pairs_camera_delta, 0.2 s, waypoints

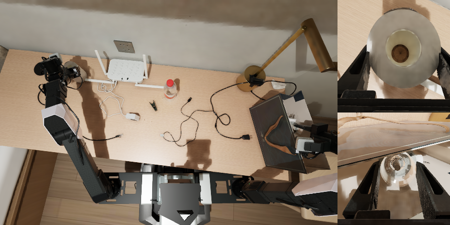R 497 76 632, -25 -20 95, -7 -97 -23, 41. L -506 -220 846, -24 -50 83, 94 -33 7, 69. Camera 865, 0 -22 -98

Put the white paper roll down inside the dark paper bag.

R: position x=-1 y=+26 z=+22 rotation rx=-7.6 ry=-0.8 rz=-1.5 grip=-41 | L: position x=+1 y=+1 z=+3 rotation rx=-0.4 ry=+0.0 rz=+0.1 grip=-41
